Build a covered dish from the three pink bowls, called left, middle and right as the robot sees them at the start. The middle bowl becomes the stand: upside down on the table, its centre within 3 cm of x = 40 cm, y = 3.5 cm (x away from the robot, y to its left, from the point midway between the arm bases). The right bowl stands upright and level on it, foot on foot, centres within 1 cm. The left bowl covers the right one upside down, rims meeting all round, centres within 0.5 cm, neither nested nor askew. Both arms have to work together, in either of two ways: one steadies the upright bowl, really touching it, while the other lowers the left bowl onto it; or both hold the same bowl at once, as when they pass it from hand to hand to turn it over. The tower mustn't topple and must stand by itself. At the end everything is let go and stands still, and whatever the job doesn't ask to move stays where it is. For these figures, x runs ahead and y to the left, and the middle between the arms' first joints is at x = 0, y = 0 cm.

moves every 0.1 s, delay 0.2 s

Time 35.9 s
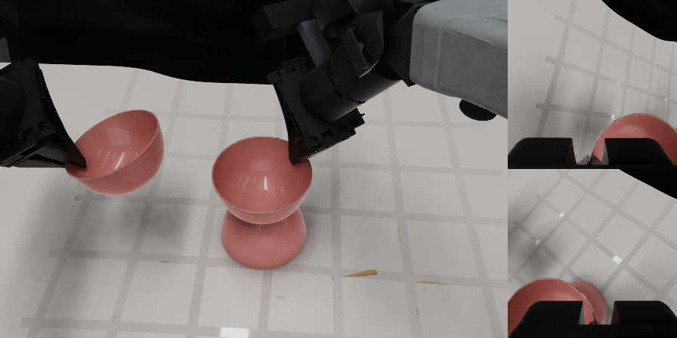C549 R510609345456582538580516557003 L446604341538580547587453511003

R500504500 L499468500504498490497
R500504500 L498469499504498491497
R500504500 L497469502505498492497
R500504501 L497472502505498493497
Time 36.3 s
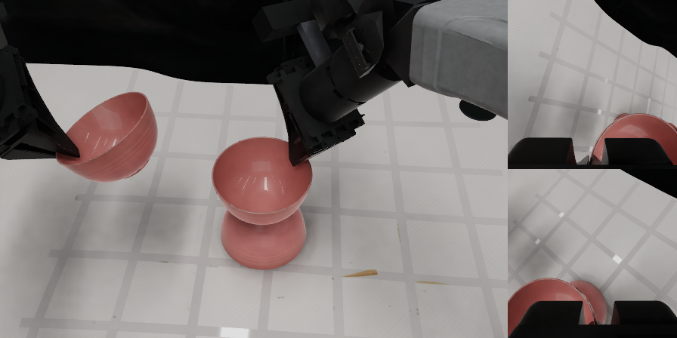C549 R510609345457582538580516557003 L446599339544577547582445514003

R500504501 L497473501504498493497
R500503501 L496474501504498493497
R500502500 L496476502504498494497
L495479503505498496497
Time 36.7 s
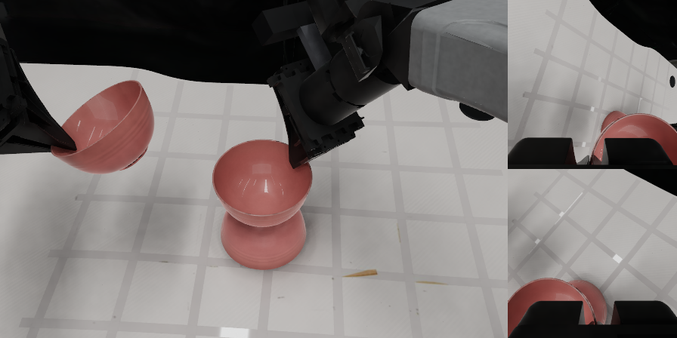C549 R510610345457582537580516557003 L447595338547575547579440515003

L496482503505499497497
L496484503505499497497
L495484503505499497497
L495484503504499498497
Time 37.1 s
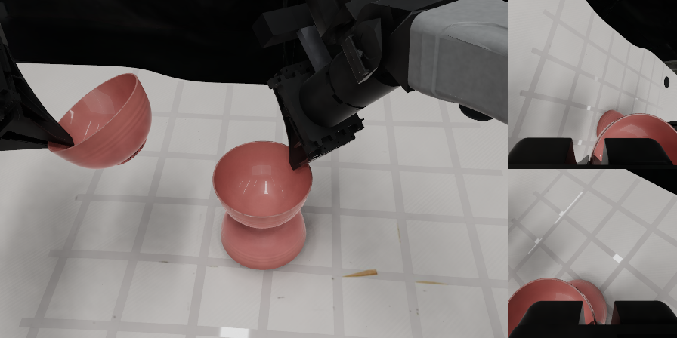C549 R510610345457582537580516557003 L447593338549573547577438516003

L495485503504498498497
L496487503504499499497
L498491502503499499497
L499492502
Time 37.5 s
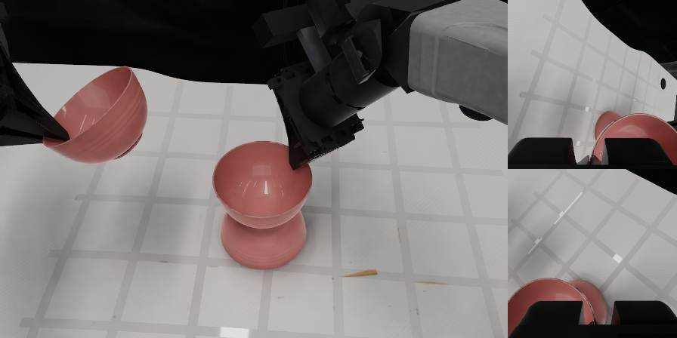C549 R510611345457582537580516557003 L446592339550572549576437516003

L500494501
L500495501
L499496500
L499496500
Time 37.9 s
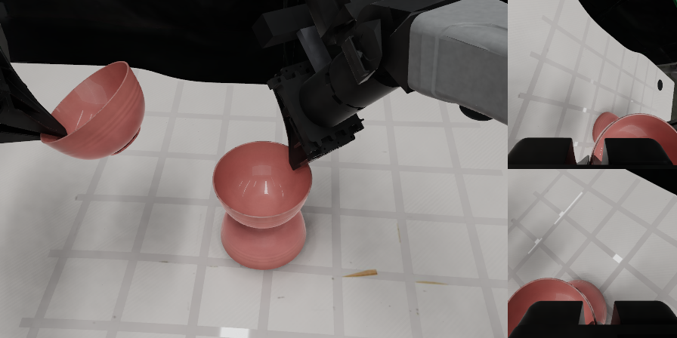C549 R510611345457582538580516557003 L446591339550571550575436516003

L499496500
L500496500
L500496500
L500497500
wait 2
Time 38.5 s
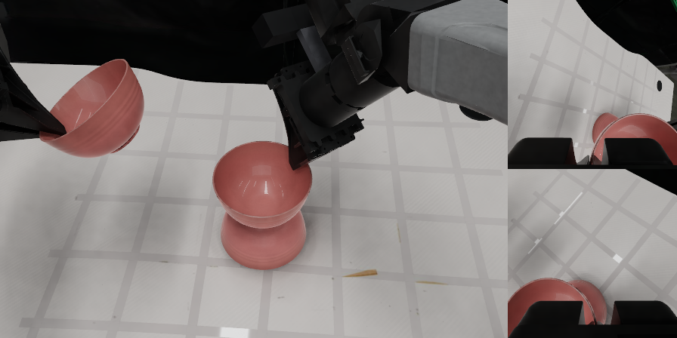C549 R510611345457582538580516557003 L446590339550570550575436515003

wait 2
R500500500500500501514 L500500500
R500500500500500500513
R500499500500500500520
R500499500500500500505
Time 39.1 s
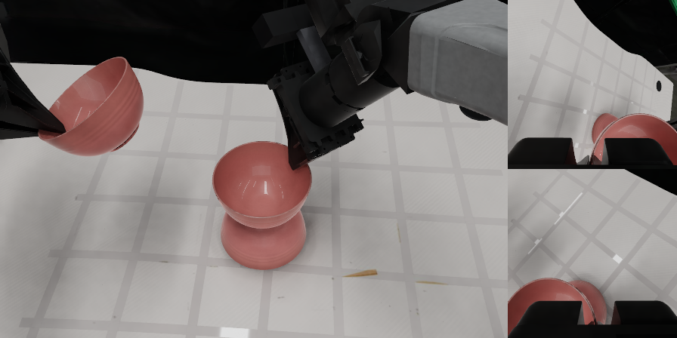C549 R510611345456582538580516557011 L446589339550570551575436515003

R499496502501500501505
R498493504502500501500
R496485508505500502500 L503499499499499498497
R494477513507500504500 L506498498498499496497
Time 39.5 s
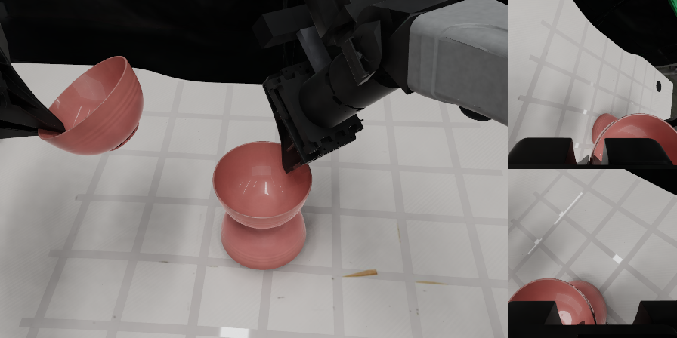C549 R510611345456582538580516557024 L446589339550570551575436515003

R499464509507500503500 L509497496497499494497
R505452504506500503500 L512496495497499492497
R510443500505500503500 L514495494497499490497
R509450502506500503500 L512497494497500492497
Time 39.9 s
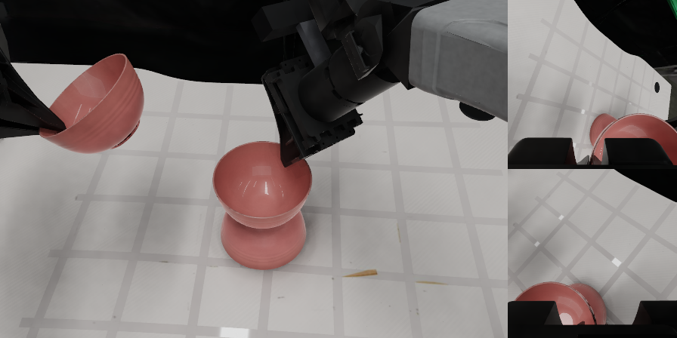C549 R509608346456581539580516557024 L446589339550570551574434517003

R513445503508503509500 L515497492496500490497
R521443500506506513500 L518499490494499488497
R519451498504506511500 L516500490494499489497
R520461495501509514500 L518501489493499488497
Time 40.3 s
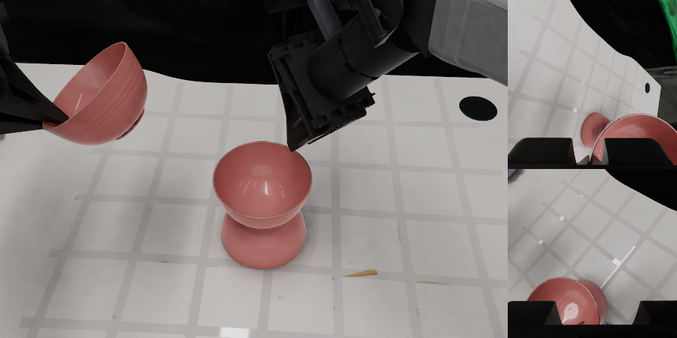C549 R512599345455580540580517557024 L449586339554566552569430518003

R519472494499511518500 L520501489493499487497
R520476492497513522500 L523501488492499485497
R523474492496515523500 L524500488492499484497
R520472492496515524512 L524499488492499483497
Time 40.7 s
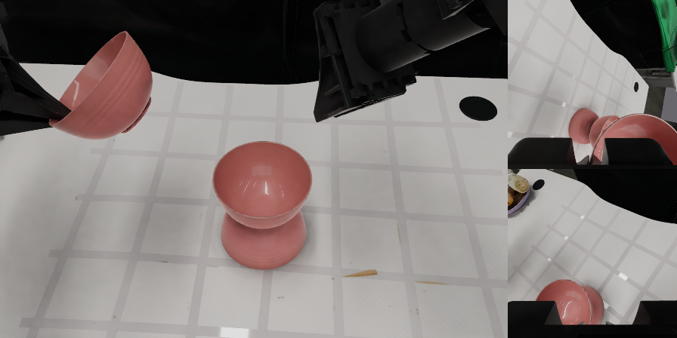C549 R519590346449572546583527549024 L452584338559563551561424522003

R516471490496515524512 L525498487491499483497
R508472488496514525517 L526498487491500483497
R503474487495515525510 L528498487491500483497
R497475486494515525519 L530499486491500483497
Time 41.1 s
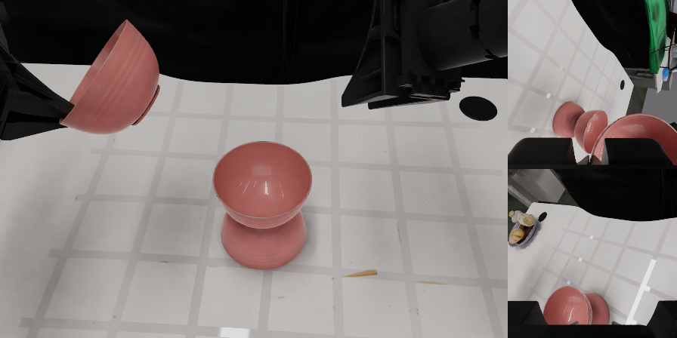C549 R526586346444563553583544536038 L455582336564557551551419527003

R495476485493515525512 L531499485490500483497
R494477485493516525520 L532499485490500483497
R495478486493516525511 L533499485489500483497
R495478487493517524506 L535501484488499482497
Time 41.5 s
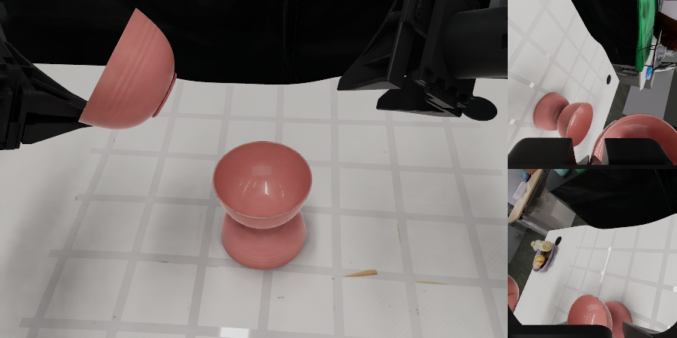C549 R526581344439551561575562523062 L462580334570550551540413531003

R496479488493517524500 L536501483488499482497
R498480490493518524500 L537502482486499482497
R496480490493518524500 L537503482485499482497
R495481490493518524500 L538504482484499482497
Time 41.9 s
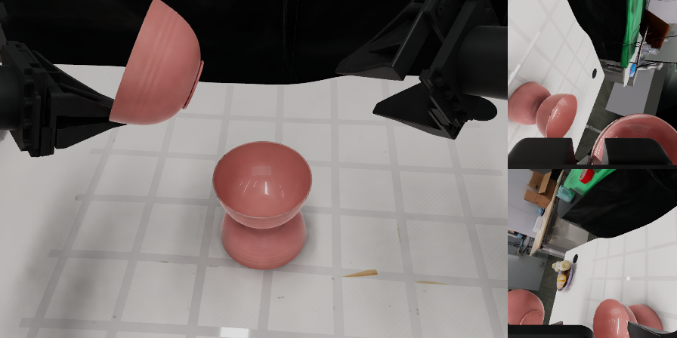C549 R525576341439539569561579509074 L470578333575541552527409532003

R496481491493518524500 L539506481483499482497
R497481492493518524500 L540507481482499483497
R498482494493519523500 L539508482482499483497
R501485496495515517500 L527511486483499488497
